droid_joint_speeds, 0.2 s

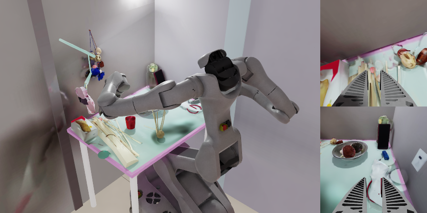R joints -129 -12 26 -158 22 -48 11, 356 -283 92, 79 13 -60, 17 -99 0, 42. L joints 8 48 71 -95 -113 48 63, 650 221 68, 52 12 -85, -12 -97 -21, 34. Camera -841 1019 1248, 63 -53 -56, -65 -76 0

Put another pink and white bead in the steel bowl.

[0.00, 0.00, 0.00, 0.00, 0.00, 0.00, 0.00, 0.64, 0.01, -0.01, 0.00, 0.01, 0.01, 0.00, 0.00, 0.71]
